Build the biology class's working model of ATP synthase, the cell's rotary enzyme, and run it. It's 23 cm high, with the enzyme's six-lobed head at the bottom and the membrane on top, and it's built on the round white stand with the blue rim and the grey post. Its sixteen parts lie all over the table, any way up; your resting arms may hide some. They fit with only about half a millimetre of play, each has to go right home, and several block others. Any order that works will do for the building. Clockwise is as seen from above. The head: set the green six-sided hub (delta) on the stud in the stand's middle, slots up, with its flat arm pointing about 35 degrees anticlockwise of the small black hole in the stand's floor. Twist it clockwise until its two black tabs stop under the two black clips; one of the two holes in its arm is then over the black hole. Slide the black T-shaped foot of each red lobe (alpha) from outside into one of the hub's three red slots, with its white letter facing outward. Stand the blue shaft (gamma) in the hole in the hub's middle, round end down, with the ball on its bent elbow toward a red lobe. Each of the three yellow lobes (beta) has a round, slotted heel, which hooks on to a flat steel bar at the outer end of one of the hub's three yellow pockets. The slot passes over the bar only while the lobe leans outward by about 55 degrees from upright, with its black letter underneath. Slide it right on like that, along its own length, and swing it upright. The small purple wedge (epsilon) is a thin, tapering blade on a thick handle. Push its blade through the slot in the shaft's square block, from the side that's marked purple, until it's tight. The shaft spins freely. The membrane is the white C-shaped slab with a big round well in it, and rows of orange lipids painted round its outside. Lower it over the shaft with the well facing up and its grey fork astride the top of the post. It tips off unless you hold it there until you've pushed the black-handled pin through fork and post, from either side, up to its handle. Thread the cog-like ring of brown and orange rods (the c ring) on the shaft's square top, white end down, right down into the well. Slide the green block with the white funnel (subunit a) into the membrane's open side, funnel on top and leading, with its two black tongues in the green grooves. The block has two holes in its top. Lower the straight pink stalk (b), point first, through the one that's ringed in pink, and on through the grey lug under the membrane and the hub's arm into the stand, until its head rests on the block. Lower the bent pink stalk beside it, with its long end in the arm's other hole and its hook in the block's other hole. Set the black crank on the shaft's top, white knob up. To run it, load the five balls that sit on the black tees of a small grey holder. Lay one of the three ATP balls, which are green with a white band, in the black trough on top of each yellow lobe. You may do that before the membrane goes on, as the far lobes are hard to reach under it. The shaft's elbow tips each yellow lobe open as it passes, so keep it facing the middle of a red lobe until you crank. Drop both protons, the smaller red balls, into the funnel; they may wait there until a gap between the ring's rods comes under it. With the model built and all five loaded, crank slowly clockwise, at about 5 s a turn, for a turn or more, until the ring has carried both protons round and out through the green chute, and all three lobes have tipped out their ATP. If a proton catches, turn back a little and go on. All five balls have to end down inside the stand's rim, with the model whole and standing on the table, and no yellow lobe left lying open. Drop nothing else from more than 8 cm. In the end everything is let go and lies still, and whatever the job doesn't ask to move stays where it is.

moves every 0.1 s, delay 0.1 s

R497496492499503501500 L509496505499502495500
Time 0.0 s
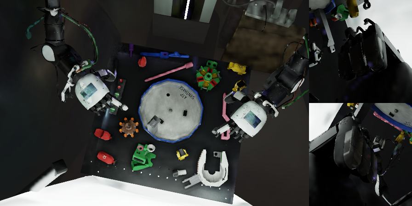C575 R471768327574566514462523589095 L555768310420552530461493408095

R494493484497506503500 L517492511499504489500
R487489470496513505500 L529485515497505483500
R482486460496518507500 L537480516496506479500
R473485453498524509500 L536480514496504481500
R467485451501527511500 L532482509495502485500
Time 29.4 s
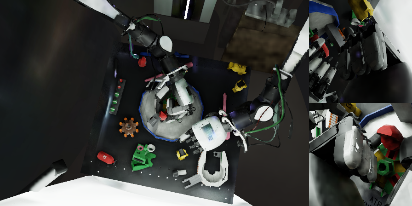C575 R509783313456575451427502569026 L533777299451576542423485438089

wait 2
R503500503
R505500505
R506500506
R508500507
R510500508
R511500508
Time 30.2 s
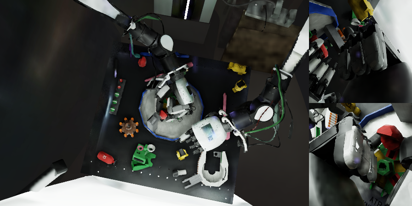C575 R510783314455575452428502570026 L533777299451576542423485438089

R508500506
R504500503
R502500502
R502500501
R502500501
R502500501
R502500501
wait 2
R501500501500500500516
R501500501500500500516
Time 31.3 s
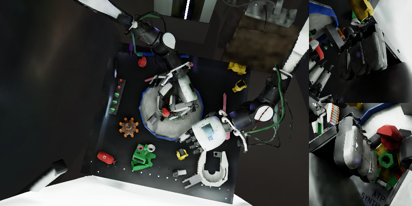C575 R512783316456576452428502569026 L533777299451576542423485438089

R501500500500500500514
R500500500500500500509
R498500499500500500507
R497500498500501500505
R498500499500501500505
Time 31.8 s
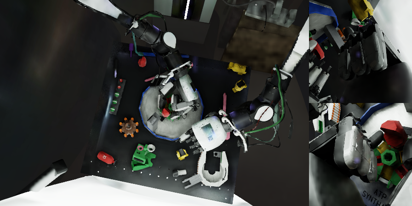C575 R513783316457576451427502568032 L533777299451576542423485438089

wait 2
R502497502
R505494504
R508487508
R509482511
R503472512502495495492
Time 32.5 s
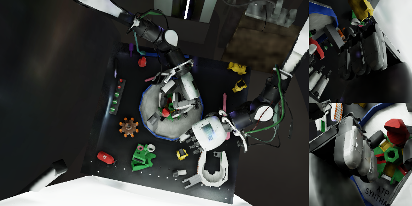C575 R515780318456576452427502569033 L533777299451576542423485438089

R493464511504492492492
R472469516511489489495
R456478522517488488500
R442489533522489489500
R436496542525491490500
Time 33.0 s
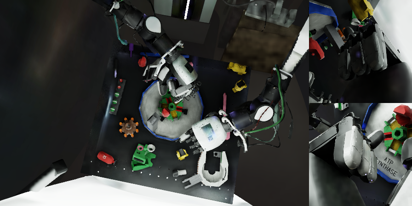C575 R513769328481590461415505553030 L533777299451576542423485438089

R439497549525492490500
R445496553524493489500
R463501554524491490500
R478507554525488491500
R488514537519490495500
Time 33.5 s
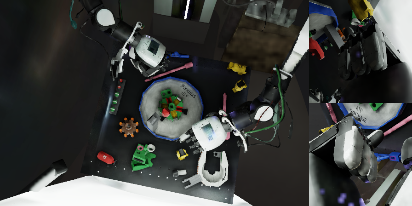C575 R495769353503600501407502537030 L533777299451576542423485438089

R494516521513494498500
R497511507506498500500
R501505503
R502501501
hold
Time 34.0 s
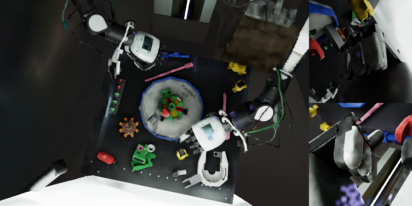C575 R492774361505598517405500531030 L533777299451576542423485438089

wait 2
R500507501
R500512501
R500512502
R500510501
R501509501
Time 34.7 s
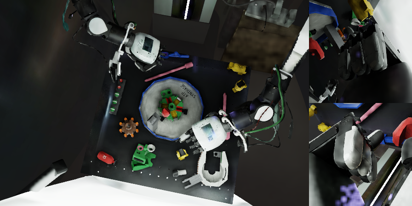C575 R493777361506598517405500530030 L533777299451576542423485438089

R501509501
R500507501501501500500
R500507501
R500508501
R500507501
